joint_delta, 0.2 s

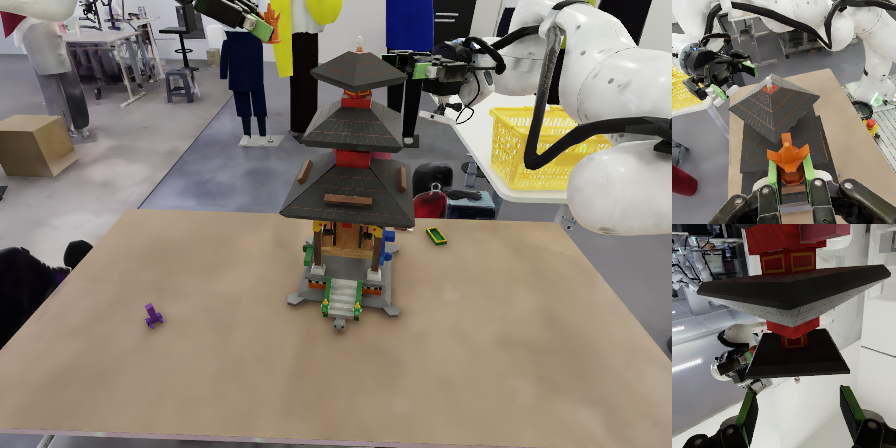R joints 8 49 -7 -45 97 55 89, 582 -75 437, -62 78 7, -78 -63 0, 76. L joints -57 -5 49 -92 -56 92 90, 522 139 496, -7 -87 -49, -100 9 -1, 24. Camera -101 18 577, 82 1 -57, 3 -100 2

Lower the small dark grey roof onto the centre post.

R501499499498500501499499 L500500500500500500500476
